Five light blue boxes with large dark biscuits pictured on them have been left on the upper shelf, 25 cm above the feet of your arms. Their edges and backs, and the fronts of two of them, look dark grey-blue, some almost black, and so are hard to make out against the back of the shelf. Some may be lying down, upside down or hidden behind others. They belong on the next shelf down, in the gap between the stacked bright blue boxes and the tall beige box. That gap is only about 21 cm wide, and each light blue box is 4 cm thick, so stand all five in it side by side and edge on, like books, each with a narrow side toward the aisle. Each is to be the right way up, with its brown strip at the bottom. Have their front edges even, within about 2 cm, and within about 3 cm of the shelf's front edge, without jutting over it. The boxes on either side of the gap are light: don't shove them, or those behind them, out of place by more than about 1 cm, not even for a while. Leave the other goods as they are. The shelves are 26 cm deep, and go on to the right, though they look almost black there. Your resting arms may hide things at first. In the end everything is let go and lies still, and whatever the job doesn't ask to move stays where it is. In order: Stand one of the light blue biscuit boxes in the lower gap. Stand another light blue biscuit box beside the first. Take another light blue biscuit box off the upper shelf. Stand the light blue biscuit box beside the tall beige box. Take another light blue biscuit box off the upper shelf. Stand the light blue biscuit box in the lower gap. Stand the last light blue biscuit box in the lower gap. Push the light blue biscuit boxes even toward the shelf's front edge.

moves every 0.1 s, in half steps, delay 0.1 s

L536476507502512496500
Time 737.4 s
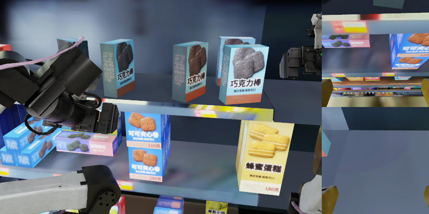C522 R592539405511554584599500487094 L462561387515555582598501481095

L574450512507526492500
L605428518510536490494
L620416521514540489494
L627408524517542486489
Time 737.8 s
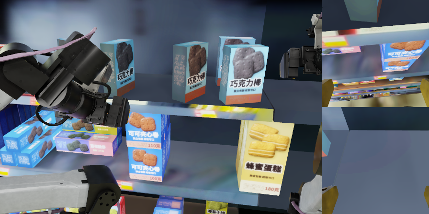C522 R592539405511554584599500487094 L471556389524555580596501470091

L631402525519544485492
L634400526517546483490
L631398525517544483494
L614410524516540485500
